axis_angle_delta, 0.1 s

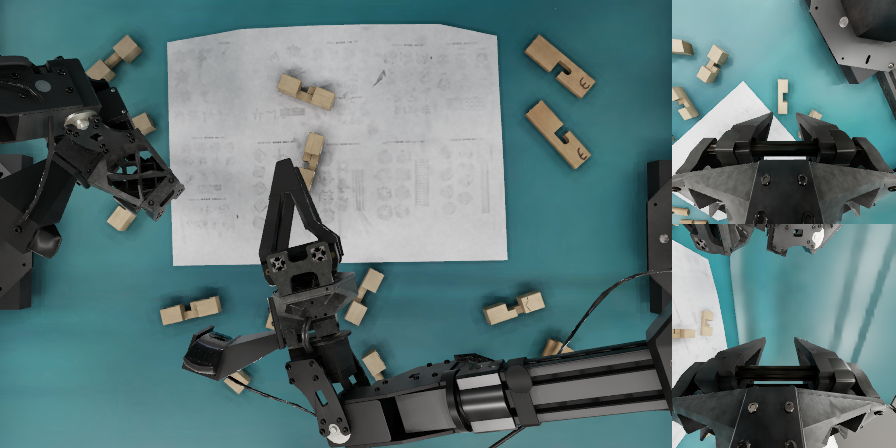R 47 46 225, 97 26 -1, 0 3 100, 48. L 60 244 69, -22 15 -96, 59 81 -1, 39. Camera -4 6 698, 2 0 -100, 1 -100 0

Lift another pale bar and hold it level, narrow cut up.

right position: -0.2 0.0 0.5; rotation: 0.90 0.16 0.40 0.9; gripper: 4.9
left position: 0.0 0.1 -0.1; rotation: 0.39 -0.17 -0.90 0.3; gripper: 4.0
